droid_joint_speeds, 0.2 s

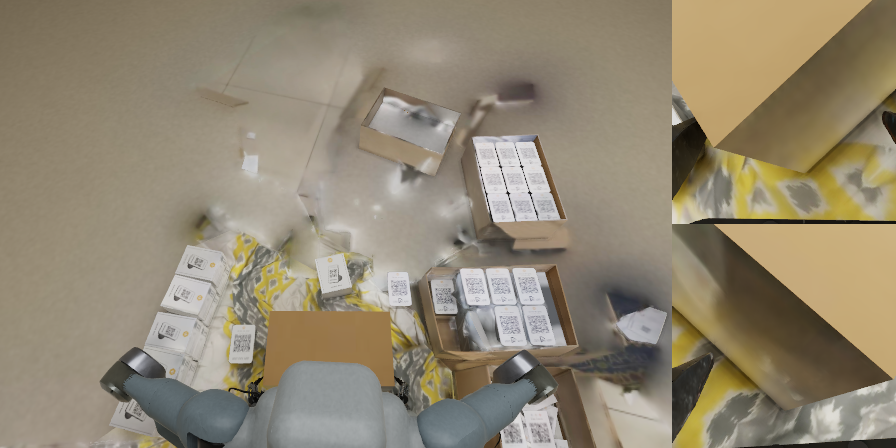R joints -16 38 -121 115 36 11 69, 154 -164 139, 62 34 -71, 68 -68 27, 101. L joints 26 -29 115 -114 -30 -16 -71, 137 217 144, 67 -27 -69, -59 -76 -28, 101. Camera 27 -15 1568, 48 3 -88, 5 -100 -1

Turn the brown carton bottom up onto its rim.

[-0.05, -0.01, 0.03, -0.03, -0.02, 0.01, -0.01, 0.00, 0.18, 0.04, -0.18, 0.06, 0.08, 0.00, 0.05, 0.01]
